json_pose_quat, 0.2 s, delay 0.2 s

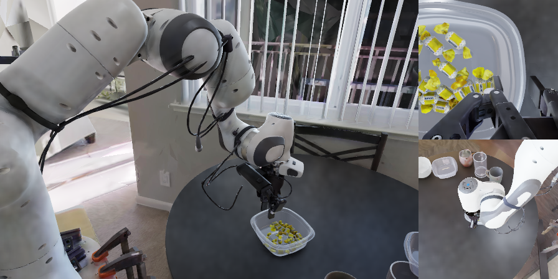R 651 21 54, 0 1 -100, 17 98 1, 36. Camera 55 -484 660, 52 75 -42, 83 -56 2
{"arm": {"position": [0.651, 0.021, 0.054], "rotation": [0.000, 0.087, 0.996, 0.003], "gripper": 0.036}}

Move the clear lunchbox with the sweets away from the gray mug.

{"arm": {"position": [0.651, 0.022, 0.053], "rotation": [0.000, 0.087, 0.996, 0.000], "gripper": 0.032}}
